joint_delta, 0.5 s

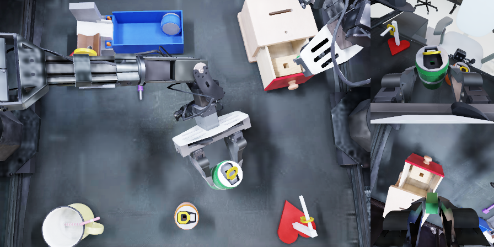R joints -22 -28 32 -8 74 35, 116 -242 214, 20 12 -97, -57 82 -1, 17. L joints 9 34 -11 -62 71 -88, -108 -74 154, -81 -24 -53, -40 90 20, 53. Camera -108 3 744, 18 0 -98, -2 -100 0

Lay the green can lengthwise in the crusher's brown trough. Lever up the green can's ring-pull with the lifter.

R360567541566440512483 L500500500500500500459
